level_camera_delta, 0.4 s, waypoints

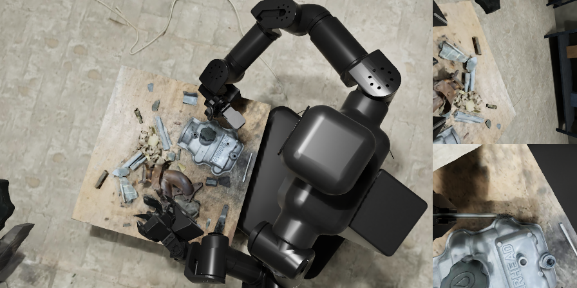R 22 1398 258, 12 99 -12, -73 0 -68, 6. L -204 1199 -83, -57 59 57, 72 2 70, 105. Camera 1472, 0 100 10, 100 0 0

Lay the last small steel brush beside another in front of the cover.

R552469398499550500494
